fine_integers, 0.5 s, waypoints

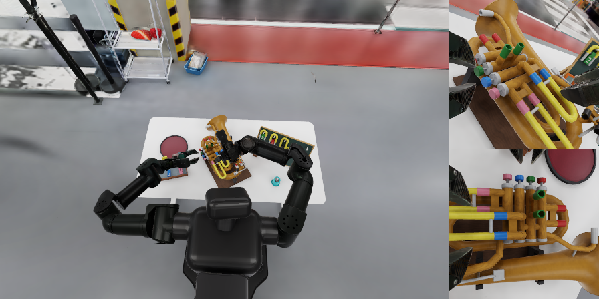R 455 33 182, 33 19 -92, 50 -86 0, 59. L 478 195 144, 54 -60 -58, -80 -15 -59, 24. Camera -147 -10 1415, 47 3 -88, 5 -100 -1
45533,3320,18192,-28808,-7753,-5695,5892,47817,19498,14413,18952,-20366,14282,2386

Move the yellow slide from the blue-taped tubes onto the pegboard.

46499,3871,15088,-28843,-7764,-5623,5948,49060,17325,13990,18912,-20312,14340,2347
